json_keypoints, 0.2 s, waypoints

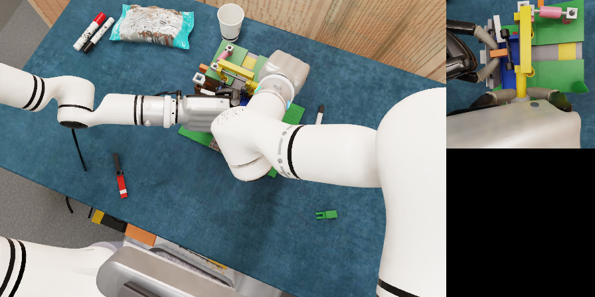R 454 -3 196, -8 32 -94, 99 -8 -11, 13, tips -4 79 123, -2 117 130, -9 86 77, -27 86 72, -46 90 69. L 416 60 172, 84 -6 -53, -5 -100 3, 10, tips -2 80 131, 0 115 139, 10 86 85, 28 87 81, 46 93 78. Camera 132 -46 767, 28 11 -95, 39 -92 0
{"right": {"points": [464.3, -41.7, 308.9, 438.1, -2.0, 197.5, 470.6, -4.5, 193.8], "thumb": [-4.0, 78.9, 122.7], "index": [-1.9, 117.4, 129.6], "middle": [-8.9, 86.0, 77.1], "ring": [-26.8, 85.6, 72.1], "little": [-45.8, 90.4, 68.8]}, "left": {"points": [315.2, 67.3, 235.6, 415.6, 45.1, 172.1, 417.2, 75.0, 171.1], "thumb": [-1.9, 79.8, 131.2], "index": [0.0, 115.4, 138.9], "middle": [9.7, 85.8, 85.1], "ring": [27.7, 87.1, 80.6], "little": [46.3, 93.3, 77.8]}}

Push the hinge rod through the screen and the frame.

{"right": {"points": [463.9, -45.7, 309.8, 444.4, -6.6, 197.5, 464.2, -8.2, 195.3], "thumb": [-4.0, 78.8, 122.8], "index": [-1.8, 117.1, 129.5], "middle": [-8.9, 86.0, 77.0]}, "left": {"points": [315.1, 67.1, 235.7, 415.9, 50.0, 172.0, 416.9, 69.9, 171.3], "thumb": [-1.9, 78.9, 131.5], "index": [0.0, 114.7, 138.5], "little": [46.3, 93.3, 77.9]}}
